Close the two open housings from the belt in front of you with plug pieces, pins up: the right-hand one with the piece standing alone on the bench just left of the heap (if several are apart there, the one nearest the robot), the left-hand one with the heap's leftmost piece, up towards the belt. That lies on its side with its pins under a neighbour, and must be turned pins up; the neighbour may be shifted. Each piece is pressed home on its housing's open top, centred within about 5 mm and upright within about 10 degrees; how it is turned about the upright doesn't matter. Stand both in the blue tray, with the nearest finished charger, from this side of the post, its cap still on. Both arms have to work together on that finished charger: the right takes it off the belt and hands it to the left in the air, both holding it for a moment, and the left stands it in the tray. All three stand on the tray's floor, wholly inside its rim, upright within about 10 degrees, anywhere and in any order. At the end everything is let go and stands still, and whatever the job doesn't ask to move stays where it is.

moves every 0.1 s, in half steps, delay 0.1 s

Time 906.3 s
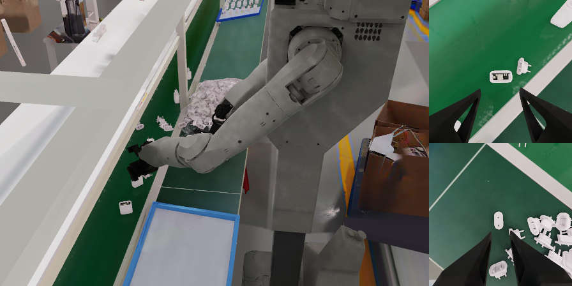C535 R490821694460589476449500586034e595715744 L420820653469587539578500563071e496723555 E500560

hold
hold
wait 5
R490518487500498500500 L493516509
R479540476500496500500 L484536520
R474546473 L483540526
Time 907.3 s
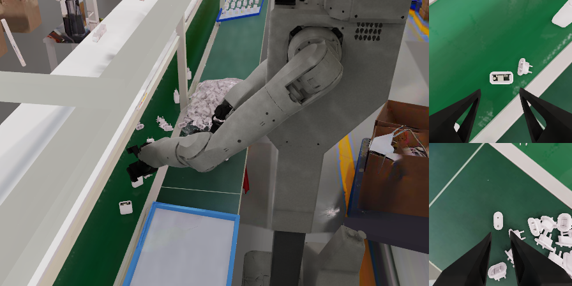C535 R489824693461589477448499585034e594716743 L419823653469587539578500563071e496724558 E500560

R475538475 L490532533
R480524488 L492528529
R485516496 L491528523
R492504499500500500466 L495516511500500502462
R496500500500500500466 L501504506500500500462
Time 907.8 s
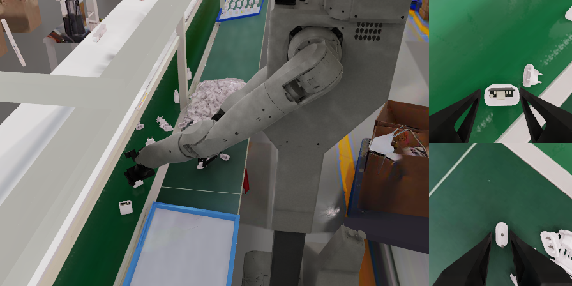C535 R485832690461589476447500585020e590723737 L415832659468586539578500563058e499724575 E500560

R500498498500500500480 L504500503500500500476
R500498500500500500489 L500500496498498500486
R502498500500500500489 L500500496500500500486
R502498500500500500489 L500500498500500500486
R502468500 L500470496
